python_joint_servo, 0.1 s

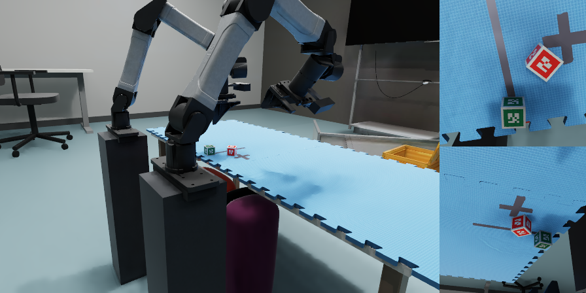R joints 0 122 99 -72 -37 76, 381 -110 216, -8 61 -79, -98 -20 -5, 74. L joints -28 110 79 -56 -1 -18, 277 89 144, 4 0 -100, -18 -98 -1, 74. Camera -232 -749 312, 53 81 -27, 84 -55 1
right.servo_j([0.008, 2.134, 1.724, -1.256, -0.651, 1.322])
right.gripper.move(0.074)
left.servo_j([-0.493, 1.920, 1.377, -0.984, -0.019, -0.316])
left.gripper.move(0.074)

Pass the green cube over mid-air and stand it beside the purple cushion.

right.servo_j([0.012, 2.174, 1.695, -1.247, -0.689, 1.358])
left.servo_j([-0.503, 1.953, 1.340, -0.976, -0.007, -0.326])
